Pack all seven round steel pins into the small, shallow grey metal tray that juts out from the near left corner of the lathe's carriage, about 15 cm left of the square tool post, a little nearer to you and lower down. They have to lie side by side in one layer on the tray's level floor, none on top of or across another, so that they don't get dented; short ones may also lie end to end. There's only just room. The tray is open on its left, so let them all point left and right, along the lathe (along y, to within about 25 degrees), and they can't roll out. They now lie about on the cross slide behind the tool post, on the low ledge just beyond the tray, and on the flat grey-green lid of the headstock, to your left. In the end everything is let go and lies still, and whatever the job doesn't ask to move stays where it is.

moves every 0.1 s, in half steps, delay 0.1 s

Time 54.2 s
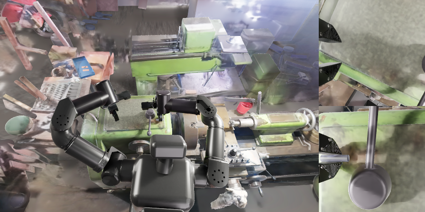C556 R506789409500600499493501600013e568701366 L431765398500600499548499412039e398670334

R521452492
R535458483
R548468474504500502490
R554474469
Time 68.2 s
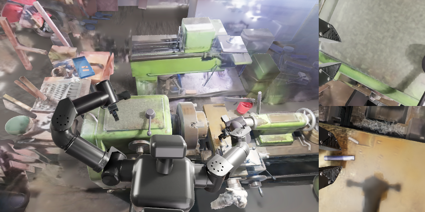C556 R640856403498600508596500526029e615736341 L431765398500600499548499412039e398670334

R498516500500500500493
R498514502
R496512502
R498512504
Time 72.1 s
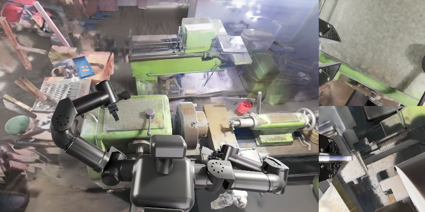C556 R604841354497597526533476591011e639717290 L431765398500600499548499412039e398670334

R510544433494480497490
R512546435494480497490
R521546436494482497490
R519546440492482499490
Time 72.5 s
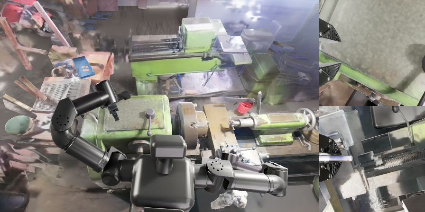C556 R605849342496597523518478596011e639718288 L431765398500600499548499412039e398670334

R523548444492482499490
R525548446494480501490
R526544450494482501490
R526538458494486501490
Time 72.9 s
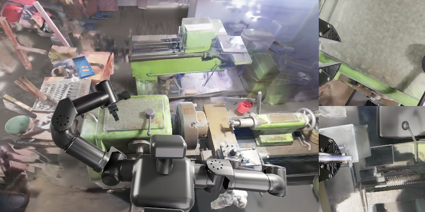C556 R609858332493598518504482598011e639719288 L431765398500600499548499412039e398670334

R518530472496490500490
R516526479496492500490
R513522483498492500490
R513518487
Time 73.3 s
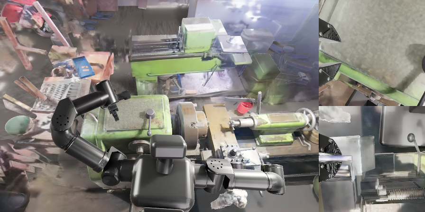C556 R613864326491599515497485599011e639721290 L431765398500600499548499412039e398670334

R509514487498496500490
R505510492
R506510496
R504512496498498502490
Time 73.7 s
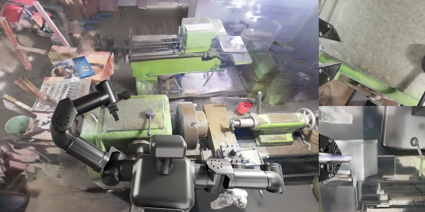C556 R614867324491599514495486599011e639722292 L431765398500600499548499412039e398670334

R504514496
R506514496500498500490
R502508496
R500504498
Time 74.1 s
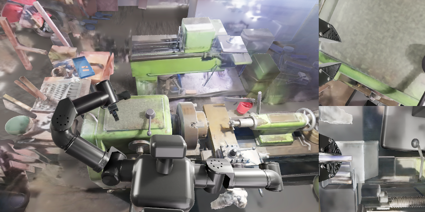C556 R615869323490599513494486599011e638723294 L431765398500600499548499412039e398670334

hold
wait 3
R502514500
R502528500500500498490
R502534496
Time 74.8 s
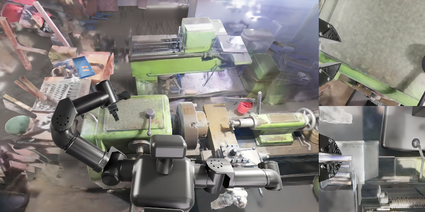C556 R615871324490599514494486599011e638725295 L431765398500600499548499412039e398670334

R500530496
R502520496
R500512498
R502510498
